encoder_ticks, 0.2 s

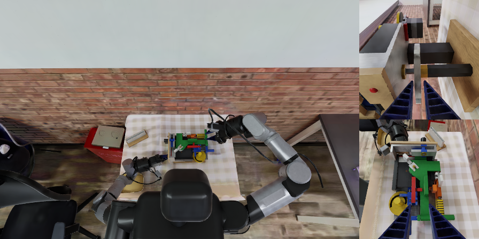R joints -90 -86 73 -94 40 -68 21, 392 -158 351, 1 69 -72, 100 2 3, 29. L joints -15 36 -32 -72 150 58 -53, 347 42 124, 27 -96 0, 1 0 -100, 18. Camera 25 -4 1296, 45 0 -89, -1 -100 0
1025,1066,2876,975,2504,1275,2291,29,1882,2457,1683,1234,3750,2706,1443,18

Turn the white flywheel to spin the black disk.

980,1112,2900,919,2593,1251,2220,30,1882,2457,1683,1234,3750,2706,1443,17
